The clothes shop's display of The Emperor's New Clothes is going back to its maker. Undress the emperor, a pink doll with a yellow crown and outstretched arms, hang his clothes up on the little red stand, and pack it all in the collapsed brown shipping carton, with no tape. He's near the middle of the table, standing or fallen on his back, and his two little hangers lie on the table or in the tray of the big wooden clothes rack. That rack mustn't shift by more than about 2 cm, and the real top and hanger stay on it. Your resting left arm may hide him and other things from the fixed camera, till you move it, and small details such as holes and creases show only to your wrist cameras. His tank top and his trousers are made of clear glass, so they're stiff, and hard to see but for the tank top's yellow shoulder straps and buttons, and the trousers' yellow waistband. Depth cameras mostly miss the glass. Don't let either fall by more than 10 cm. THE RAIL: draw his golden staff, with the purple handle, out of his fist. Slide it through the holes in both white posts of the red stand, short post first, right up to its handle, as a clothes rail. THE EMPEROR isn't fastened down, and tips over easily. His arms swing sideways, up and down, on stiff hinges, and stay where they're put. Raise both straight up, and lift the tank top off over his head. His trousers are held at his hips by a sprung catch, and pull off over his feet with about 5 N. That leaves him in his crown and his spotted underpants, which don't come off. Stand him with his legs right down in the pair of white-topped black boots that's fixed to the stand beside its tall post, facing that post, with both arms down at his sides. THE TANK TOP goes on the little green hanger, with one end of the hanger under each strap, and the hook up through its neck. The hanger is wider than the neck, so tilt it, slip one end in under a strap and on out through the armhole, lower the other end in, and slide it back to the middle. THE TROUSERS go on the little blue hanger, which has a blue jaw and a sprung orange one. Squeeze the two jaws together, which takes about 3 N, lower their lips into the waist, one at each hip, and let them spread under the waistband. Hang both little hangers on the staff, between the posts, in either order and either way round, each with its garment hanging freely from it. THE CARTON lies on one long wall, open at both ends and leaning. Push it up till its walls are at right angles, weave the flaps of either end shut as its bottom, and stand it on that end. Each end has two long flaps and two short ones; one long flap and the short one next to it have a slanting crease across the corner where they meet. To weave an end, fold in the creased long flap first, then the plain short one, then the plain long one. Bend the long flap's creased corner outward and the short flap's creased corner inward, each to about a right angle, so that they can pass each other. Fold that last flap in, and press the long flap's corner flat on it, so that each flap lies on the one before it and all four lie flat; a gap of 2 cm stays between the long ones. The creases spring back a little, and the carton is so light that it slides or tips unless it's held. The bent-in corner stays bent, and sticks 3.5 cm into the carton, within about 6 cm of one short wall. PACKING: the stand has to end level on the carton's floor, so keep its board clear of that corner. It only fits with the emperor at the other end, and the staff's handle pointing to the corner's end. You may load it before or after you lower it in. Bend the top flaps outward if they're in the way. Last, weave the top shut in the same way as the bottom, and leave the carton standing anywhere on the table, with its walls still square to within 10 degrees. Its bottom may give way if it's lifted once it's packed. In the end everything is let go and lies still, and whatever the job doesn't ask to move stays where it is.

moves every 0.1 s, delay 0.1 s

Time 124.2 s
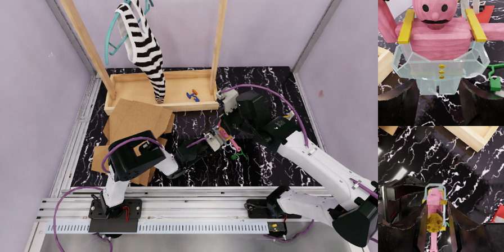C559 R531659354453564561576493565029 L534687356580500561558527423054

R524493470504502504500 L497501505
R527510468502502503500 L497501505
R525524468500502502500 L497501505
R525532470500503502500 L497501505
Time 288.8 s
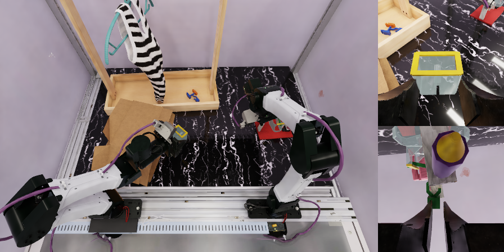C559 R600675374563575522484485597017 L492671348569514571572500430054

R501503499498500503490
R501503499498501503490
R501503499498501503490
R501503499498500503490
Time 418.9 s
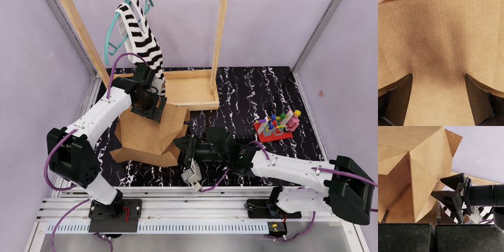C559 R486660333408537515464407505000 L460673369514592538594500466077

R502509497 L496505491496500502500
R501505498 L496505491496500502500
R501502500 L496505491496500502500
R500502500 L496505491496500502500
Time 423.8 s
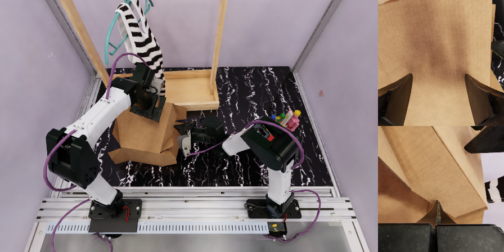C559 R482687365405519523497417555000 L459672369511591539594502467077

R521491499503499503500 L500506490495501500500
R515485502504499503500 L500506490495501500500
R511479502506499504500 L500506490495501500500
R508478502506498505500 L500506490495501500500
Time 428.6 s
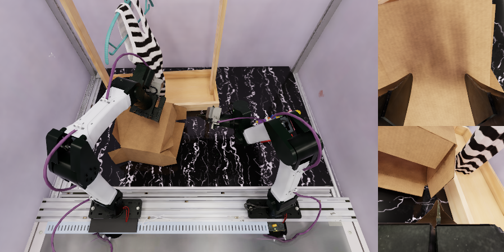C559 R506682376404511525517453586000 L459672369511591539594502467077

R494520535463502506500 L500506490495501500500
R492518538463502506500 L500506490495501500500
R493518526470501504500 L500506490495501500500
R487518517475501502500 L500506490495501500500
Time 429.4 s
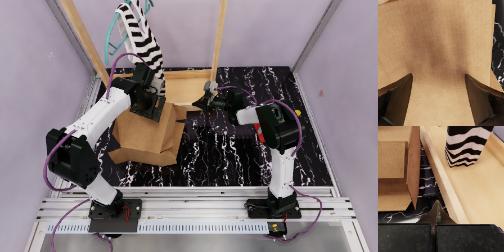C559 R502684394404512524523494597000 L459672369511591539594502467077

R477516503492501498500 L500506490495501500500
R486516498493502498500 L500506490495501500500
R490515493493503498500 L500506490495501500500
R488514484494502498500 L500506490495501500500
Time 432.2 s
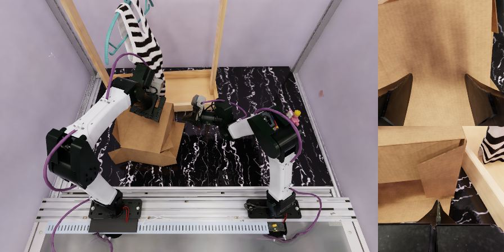C559 R491689376404516523524503597000 L459672369511591539594502467077

R505495499 L500506490495501500500
R503495500 L500506490495501500500
R501495501 L500506490495501500500
R500495500 L500506490495501500500
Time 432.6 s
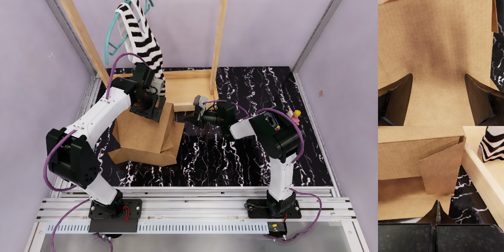C559 R492688376404516523523503597000 L459672369511591539594502467077

R501496500 L500506490495501500500
R501495501 L500506490495501500500
R500496500 L500506490495501500500
R500495501 L500506490495501500500
R500495501 L500506490495501500500
R501496501 L500506490495501500500
R500496501 L500506490495501500500
R501496501 L500506490495501500500
R500495501 L500506490495501500500
R500495501 L500506490495501500500
R500496501 L500506490495501500500
R500496501 L500506490495501500500
R500496501 L500506490495501500500
R501496501 L500506490495501500500
R500496501 L500506490495501500500
R500496501 L500506490495501500500
R501496501 L500506490495501500500
R501496501 L500506490495501500500
R500496501 L500506490495501500500
R500496501 L500506490495501500500
R501497501 L500506490495501500500
R501497501 L500506490495501500500
R501498500499501500500 L500506490495501500500
R501500499496502500500 L500506490495501500500
R503504497490505499500 L500506490495501500500
R504508496484508499500 L500506490495501500500
R505513494478511498500 L500506490495501500500
R505517493474512497500 L500506490495501500500
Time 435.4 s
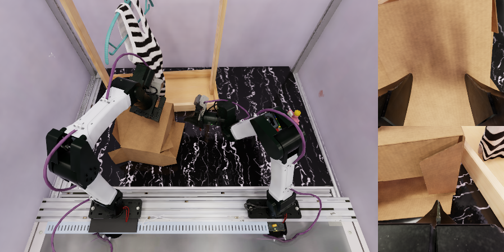C559 R493688375404516524525506597000 L459672369511591539594502467077

R505520492472514496500 L500506490495501500500
R505521491471514496500 L500506490495501500500
R504521489470514496500 L500506490495501500500
R504521488470514496500 L500506490495501500500
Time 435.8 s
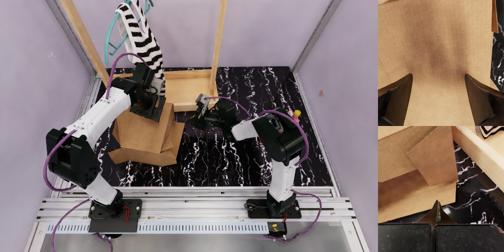C559 R495691374408523530536525590000 L459672369511591539594502467077

R504522488470514496500 L500506490495501500500
R504522488470514496500 L500506490495501500500
R505523487470514496500 L500506490495501500500
R505522487470514496500 L500506490495501500500
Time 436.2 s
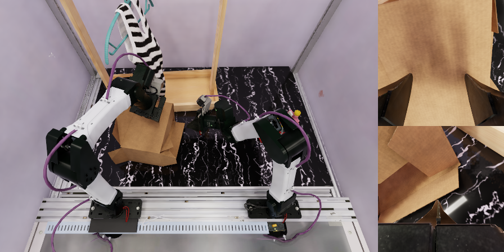C559 R496696372412534534547547575000 L459672369511591539594502467077

R504520487471513496500 L500506490495501500500
R504519487471513496500 L500506490495501500500
R503518488472513496500 L500506490495501500500
R502517489472514496500 L500506490495501500500
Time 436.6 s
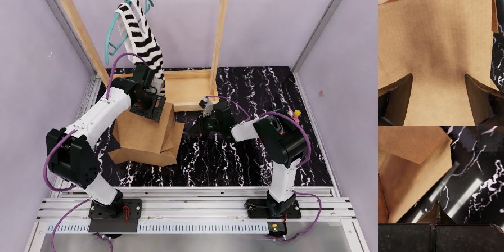C559 R498702369417546533556562554000 L459672369511591539594502467077

R496516492475512497500 L500506490495501500500
R490516496478511497500 L500506490495501500500
R486514500485508498500 L500506490495501500500
R486516501489506497500 L500506490495501500500
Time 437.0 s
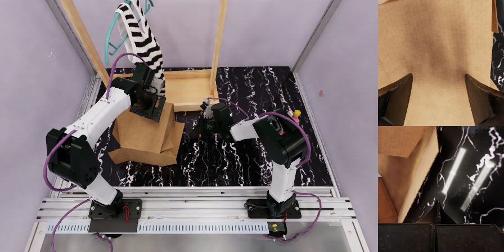C559 R499704366421553531562570536000 L459672369511591539594502467077

R491519499492504497500 L500506490495501500500
R495516499493503497500 L500506490495501500500
R496512501495502497500 L500506490495501500500
R496510501496502497500 L500506490495501500500
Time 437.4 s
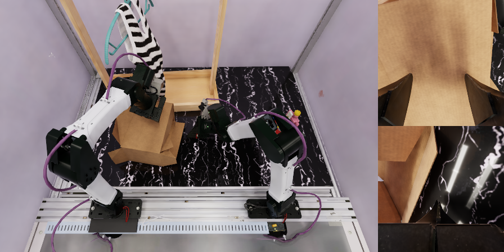C559 R496706366422555530563572529000 L459672369511591539594502467077

R490510502497501497500 L500506490495501500500
R485510503497501497500 L500506490495501500500
R478508504497501498500 L500506490495501500500
R474506505496501497500 L500506490495501500500
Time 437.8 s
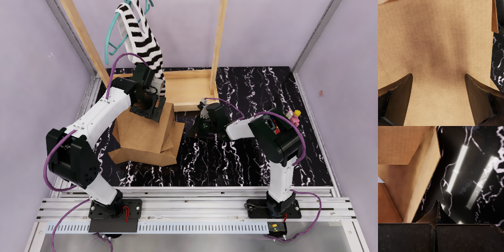C559 R494705367422555531563572530000 L459672369511591539594502467077

R478500504496502497500 L500506490495501500500
R482494503496502497500 L500506490495501500500
R480490503497502498500 L500506490495501500500
R476487504497501498500 L500506490495501500500
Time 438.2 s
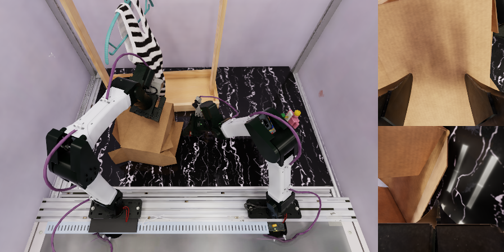C559 R489704368423557530564572528000 L459672369511591539594502467077

R471487505 L500506490495501500500
R469489506 L500506490495501500500
R474497505 L500506490495501500500
R479503504498502499500 L500506490495501500500
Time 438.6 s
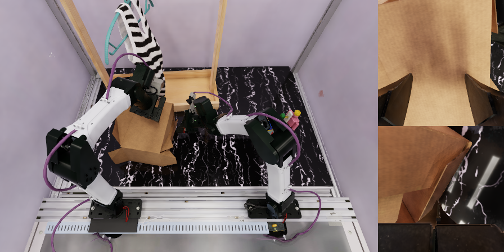C559 R483699369423557530564571529000 L459672369511591539594502467077

R484505503 L500506490495501500500
R487506502 L500506490495501500500
R494505501 L500506490495501500500
R500505500 L500506490495501500500
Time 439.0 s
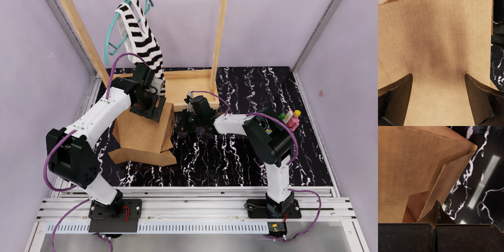C559 R481698369424557530564571527000 L459672369511591539594502467077

R508504498 L500506490495501500500
R514504496 L500506490495501500500
R518503494 L500506490495501500500
R513497498 L500506490495501500500
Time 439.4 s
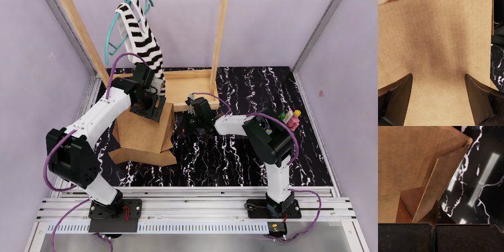C559 R483701367425559529566571526000 L459672369511591539594502467077

R510491502 L500506490495501500500
R507491501503499502500 L500506490495501500500
R509494499 L500506490495501500500
R510496499 L500506490495501500500
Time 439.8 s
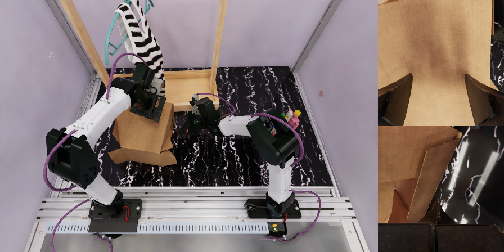C559 R486700367425559530565572524000 L459672369511591539594502467077

R509496500 L500506490495501500500
R508496500 L500506490495501500500
R508496499 L500506490495501500500
R505496499 L500506490495501500500
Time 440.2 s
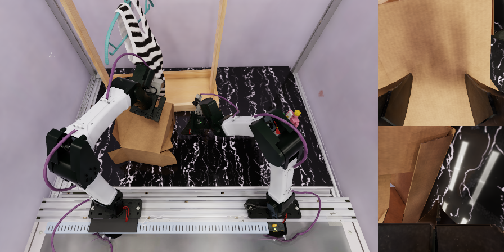C559 R490700367425559530565572524000 L459672369511591539594502467077

R503497500 L500506490495501500500
R500497501 L500506490495501500500
R500497501 L500506490495501500500
R500497501 L500506490495501500500
R500498501 L500506490495501500500
R500498501 L500506490495501500500
R500497501 L500506490495501500500
R500498501 L500506490495501500500
R500498501 L500506490495501500500
R500498501 L500506490495501500500
R501498501 L500506490495501500500
R500498501 L500506490495501500500
R500498501 L500506490495501500500
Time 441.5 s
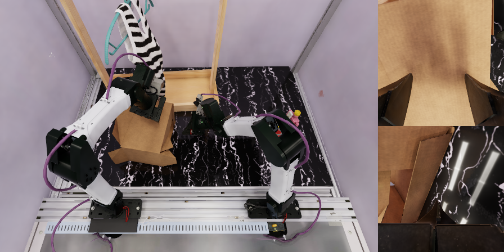C559 R491699366424558529565572525000 L459672369511591539594502467077

R501498501 L500506490495501500500
R501498501 L500506490495501500500
R501498501 L500506490495501500500
R500498501 L500506490495501500500
R500498501 L500506490495501500500
R500498500 L500506490495501500500
R500498500 L500506490495501500500
R500498501 L500506490495501500500
L500506490495501500500
L500506490495501500500
L500506490495501500500
R500498499503498499500 L500506490495501500500
R500498497505496499500 L500506490495501500500
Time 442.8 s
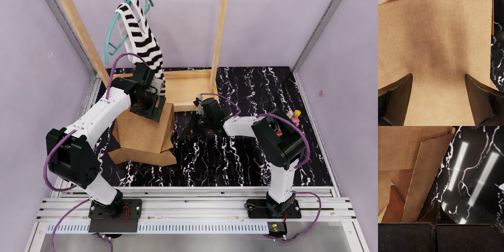C559 R491699367424558530565572526000 L459672369511591539594502467077

R500498492511493498500 L500506490495501500500
R500499488515490497500 L500506490495501500500
R499500484520488496500 L500506490495501500500
R497498484523486495500 L500506490495501500500
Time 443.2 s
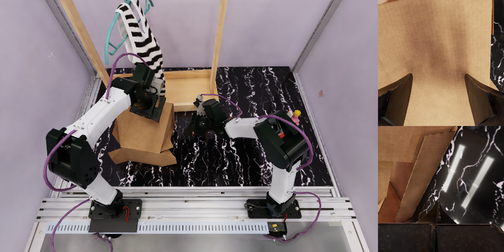C559 R492699365423557530564568536000 L459672369511591539594502467077

R495498483525485495500 L500506490495501500500
R495497485527485495500 L500506490495501500500
R496498487527486495500 L500506490495501500500
R497499487527486494500 L500506490495501500500
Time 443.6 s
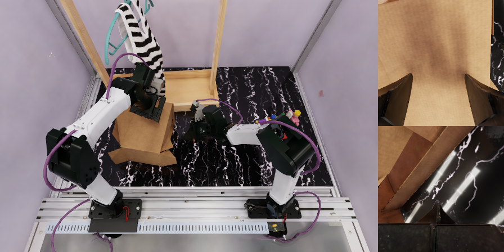C559 R492698359421553530559556558000 L459672369511591539594502467077

R497498487527486494500 L500506490495501500500
R497498487528486495500 L500506490495501500500
R497498487528486495500 L500506490495501500500
R497498487528486495500 L500506490495501500500
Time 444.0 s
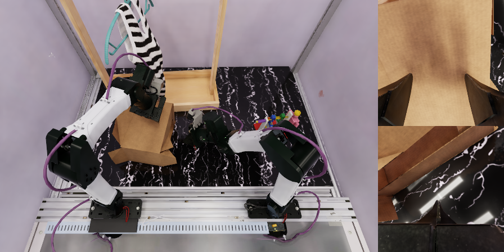C559 R492698353419550530551537578000 L459672369511591539594502467077

R496498488527486495500 L500506490495501500500
R496497488527486495500 L500506490495501500500
R496497488527486495500 L500506490495501500500
R497498487527486495500 L500506490495501500500
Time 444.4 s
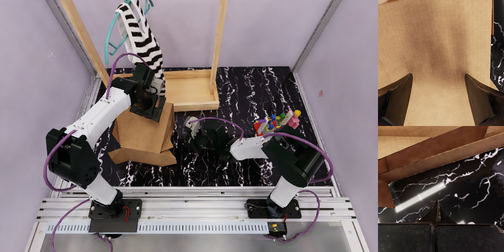C559 R492698348416546529539515591000 L459672369511591539594502467077

R497498486527486495500 L500506490495501500500
R497498486527487495500 L500506490495501500500
R497498486527487496500 L500506490495501500500
R497498487527487496500 L500506490495501500500
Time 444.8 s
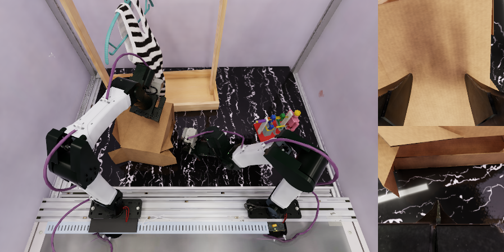C559 R492698342414543527525491596000 L459672369511591539594502467077

R497497487527487496500 L500506490495501500500
R497497487527487496500 L500506490495501500500
R497496486527486496500 L500506490495501500500
R497497486527486496500 L500506490495501500500
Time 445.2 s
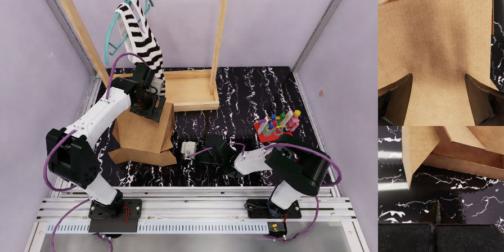C559 R492698338412541524512470595000 L459672369511591539594502467077

R497497486527487495500 L500506490495501500500
R497498486527487495500 L500506490495501500500
R498498485527487495500 L500506490495501500500
R499498486526487495500 L500506490495501500500
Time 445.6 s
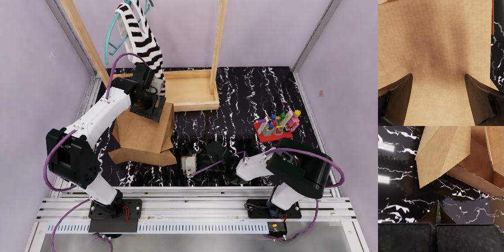C559 R492697332410539520495445584000 L459672369511591539594502467077

R499499486526487495500 L500506490495501500500
R498499485526487495500 L500506490495501500500
R489500487522489496500 L500506490495501500500
R481501489517492497500 L500506490495501500500
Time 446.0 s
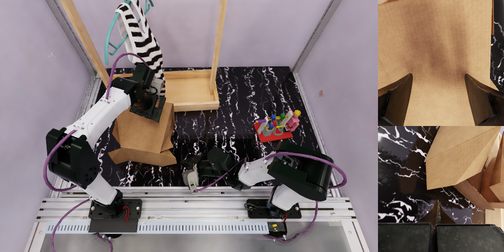C559 R491697327409538516481428566000 L459672369511591539594502467077

R473501494511496498500 L500506490495501500500
R468504498506499498500 L500506490495501500500
R471503502503501499500 L500506490495501500500
R477504503 L500506490495501500500
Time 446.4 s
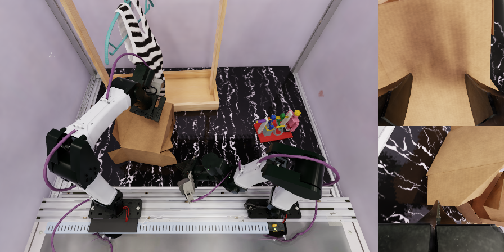C559 R485696324408538513476421556000 L459672369511591539594502467077

R486506508 L500506490495501500500
R489508514 L500506490495501500500
R490507522 L500506490495501500500
R491509527 L500506490495501500500
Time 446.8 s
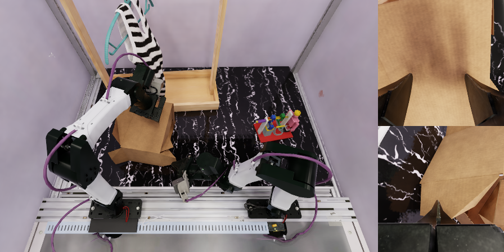C559 R481695325408536514477420555000 L459672369511591539594502467077

R489510528 L500506490495501500500
R486512526498500497500 L500506490495501500500
R480512521498500497500 L500506490495501500500
R477513517498500497500 L500506490495501500500
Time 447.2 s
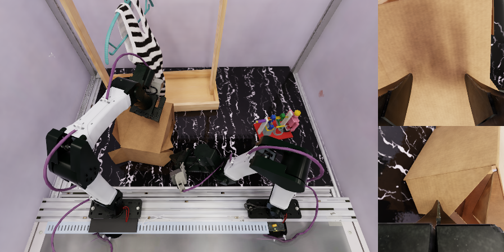C559 R478695333408535515478419555000 L459672369511591539594502467077

R479513513498501497500 L500506490495501500500
R482512509498501497500 L500506490495501500500
R488512505498501496500 L500506490495501500500
R492512504498501496500 L500506490495501500500
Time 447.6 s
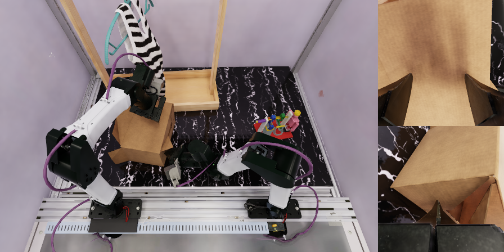C559 R473695337408535515478419554000 L459672369511591539594502467077

R499511502498501497500 L500506490495501500500
R505511502498501497500 L500506490495501500500
R513511500498501497500 L500506490495501500500
R520511500498501497500 L500506490495501500500
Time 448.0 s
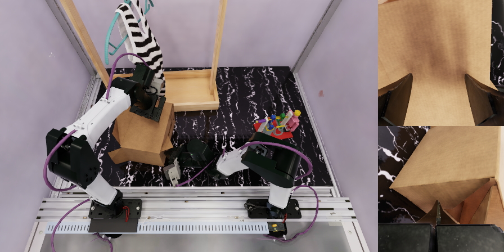C559 R473695337408536515477419554000 L459672369511591539594502467077

R523509498 L500506490495501500500
R514502498 L500506490495501500500
R509498498 L500506490495501500500
R507499498 L500506490495501500500
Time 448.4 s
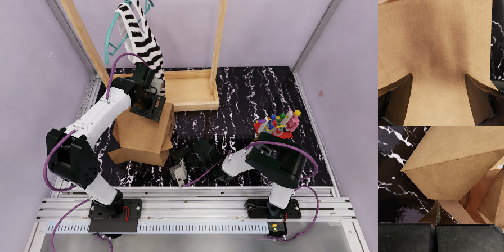C559 R479698337409539515475421556000 L459672369511591539594502467077

R510502498 L500506490495501500500
R510502498 L500506490495501500500
R509502498 L500506490495501500500
R508501498 L500506490495501500500
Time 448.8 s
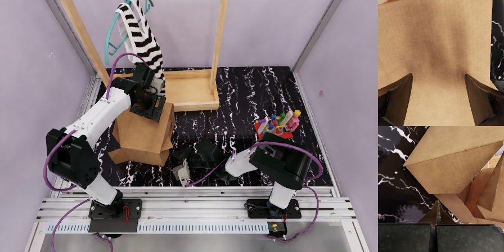C559 R482697336409539515475420555000 L459672369511591539594502467077

R508502498 L500506490495501500500
R506502499 L500506490495501500500
R503503499 L500506490495501500500
R500503499 L500506490495501500500
